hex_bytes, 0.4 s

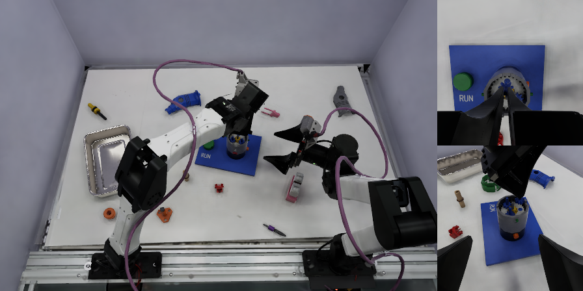R 168 811 464, -91 1 42, 42 0 91, 85. L 69 827 542, 13 77 63, 98 0 -21, 6. Camera 969, 0 87 50, 100 -1 0

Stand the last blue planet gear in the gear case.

8008008008008008000057BB7E885E7FF8357F7FFF
